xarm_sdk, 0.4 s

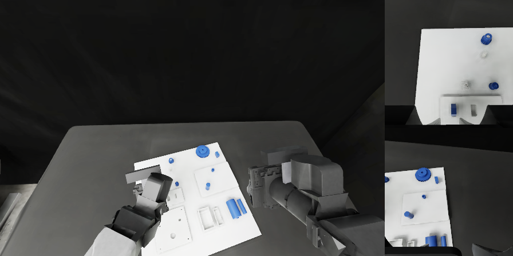R 414 -216 174, 69 9 -72, 12 -99 -1, 65. L 424 104 53, 59 15 -80, 22 -97 -1, 28. Camera 269 -7 642, 63 -4 -77, -6 -100 1
right.set_servo_cartesian([413.7, -215.7, 173.6, -179.6, -44.3, 6.6])
right.set_gripper_position(750)
left.set_servo_cartesian([424.2, 104.0, 52.6, -179.0, -37.3, 12.4])
left.set_gripper_position(324)

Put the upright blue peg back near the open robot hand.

right.set_servo_cartesian([370.1, -236.8, 202.7, -181.2, -46.8, 3.1])
right.set_gripper_position(839)
left.set_servo_cartesian([430.3, 99.2, 53.9, -179.4, -38.2, 13.1])
left.set_gripper_position(335)
